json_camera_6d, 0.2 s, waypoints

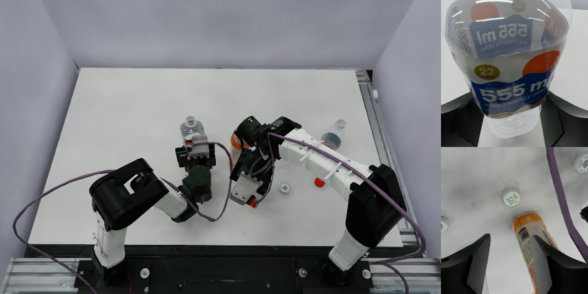R 84 75 928, -28 55 79, -88 -47 2, 50. L -80 -5 1001, -15 -84 52, 99 -13 8, 59. Camera 958, 0 -51 -86
{"right": {"position": [0.084, 0.075, 0.928], "rotation": [-0.375, 0.691, -0.618, -0.884, -0.467, 0.015], "gripper": 0.050}, "left": {"position": [-0.080, -0.005, 1.001], "rotation": [0.000, -0.528, -0.849, 0.988, -0.129, 0.080], "gripper": 0.059}}

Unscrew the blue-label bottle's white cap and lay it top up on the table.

{"right": {"position": [0.139, 0.076, 0.884], "rotation": [-0.423, 0.633, -0.648, -0.825, -0.566, -0.015], "gripper": 0.050}, "left": {"position": [-0.070, 0.011, 1.019], "rotation": [0.000, -0.540, -0.841, 0.978, -0.176, 0.113], "gripper": 0.018}}
